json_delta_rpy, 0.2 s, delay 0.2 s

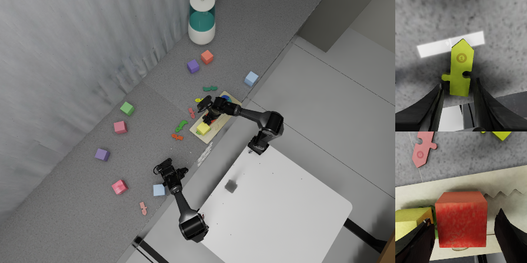R 299 -228 61, 19 -2 -98, -18 -98 -2, 68. L 246 154 15, -1 -3 -100, -28 -96 3, 35. Camera 80 183 1365, 17 -22 -96, -79 -61 0

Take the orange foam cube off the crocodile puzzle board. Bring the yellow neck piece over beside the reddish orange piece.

{"right": {"position": {"x": -0.1, "y": 0.3, "z": -5.5}, "rotation": {"roll": -0.4, "pitch": 1.1, "yaw": 0.0}, "grip": 0.68}, "left": {"position": {"x": 0.0, "y": -0.5, "z": -2.4}, "rotation": {"roll": 0.2, "pitch": 0.7, "yaw": 0.0}, "grip": 0.36}}
